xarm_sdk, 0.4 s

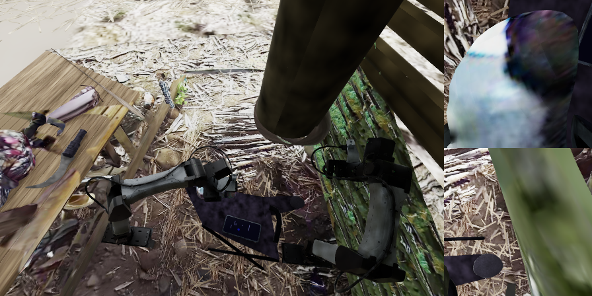R 271 -436 703, 47 3 -88, 3 -100 -2, 98. L 199 12 564, 15 -28 -95, -99 -10 -12, 80. Camera -94 -20 1378, 52 4 -85, 10 -99 2
right.set_servo_cartesian([270.9, -435.5, 702.9, -178.8, -27.9, 1.0])
right.set_gripper_position(848)
left.set_servo_cartesian([199.4, 11.9, 563.9, -172.6, -16.6, -86.4])
left.set_gripper_position(691)

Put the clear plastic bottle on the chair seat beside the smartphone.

right.set_servo_cartesian([270.9, -435.5, 703.0, -178.8, -27.9, 1.0])
right.set_gripper_position(850)
left.set_servo_cartesian([183.8, -55.9, 478.6, -170.9, -14.0, -103.6])
left.set_gripper_position(337)
